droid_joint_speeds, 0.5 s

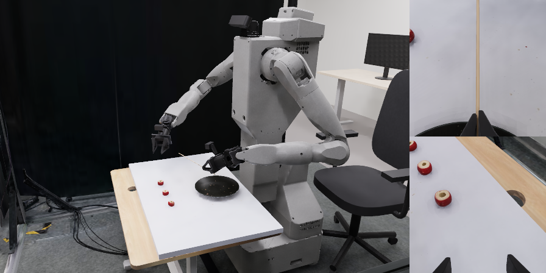R joints -28 -55 59 102 -45 -11 16, 550 -99 111, 45 76 -46, 86 -51 1, 41. L joints -29 27 -4 -122 0 23 42, 373 129 89, 49 -70 -52, -82 -57 0, 1. Camera 872 1497 780, -32 -88 -34, -94 34 0

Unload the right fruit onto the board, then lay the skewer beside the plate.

[0.10, -0.23, -0.09, 0.04, -0.12, 0.26, 0.09, 0.54, 0.10, -0.13, -0.34, -0.08, -0.28, 0.43, -0.22, 1.00]
